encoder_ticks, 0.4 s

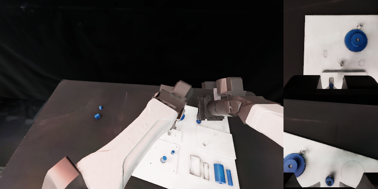R joints 3 115 88 -31 0 0, 469 -227 55, 53 2 -85, 5 -100 0, 39. L joints -36 131 116 -53 -8 -20, 412 -38 64, 40 -12 -91, -25 -97 1, 6. Camera 192 55 550, 63 0 -78, 4 -100 2
2085,3360,3053,1691,2052,2049,39,1638,3533,3372,1449,1954,1822,6

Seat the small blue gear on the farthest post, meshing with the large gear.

2085,3360,3053,1691,2052,2049,38,1635,3540,3364,1460,1948,1816,0
